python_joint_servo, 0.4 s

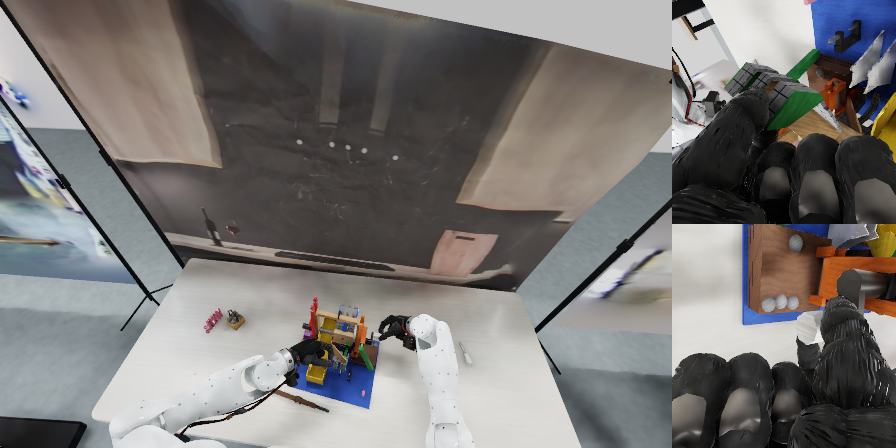R joints -65 -64 80 -80 -31 14 65, 493 -190 137, -23 88 -42, -68 16 72, 15, tips 0 -126 181, -6 -160 180, -4 -125 121, 9 -127 111, 20 -126 101. L joints 57 -36 -23 -117 -14 13 3, 360 -19 211, -25 -96 -16, 91 -17 -38, 0, tips 12 134 178, 3 155 177, 1 125 124, 13 124 111, 23 124 101. Camera -57 -39 1274, 71 3 -71, 5 -100 1
right.servo_j([-1.139, -1.120, 1.398, -1.389, -0.547, 0.245, 1.130])
right.gripper.move(0.015)
right.move_thumb(0.000, -0.126, 0.181)
right.move_index(-0.006, -0.160, 0.180)
right.move_middle(-0.004, -0.125, 0.121)
right.move_ring(0.009, -0.127, 0.111)
right.move_little(0.020, -0.126, 0.101)
left.servo_j([0.993, -0.625, -0.408, -2.044, -0.239, 0.232, 0.057])
left.gripper.move(0.000)
left.move_thumb(0.012, 0.134, 0.178)
left.move_index(0.003, 0.155, 0.177)
left.move_middle(0.001, 0.125, 0.124)
left.move_ring(0.013, 0.124, 0.111)
left.move_little(0.023, 0.124, 0.101)

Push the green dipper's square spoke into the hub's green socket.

right.gripper.move(0.000)
right.move_thumb(-0.001, -0.126, 0.181)
right.move_index(-0.007, -0.161, 0.180)
right.move_little(0.020, -0.126, 0.100)
left.servo_j([0.973, -0.650, -0.409, -1.997, -0.240, 0.212, 0.031])
left.move_thumb(0.011, 0.134, 0.178)
left.move_index(0.003, 0.155, 0.178)
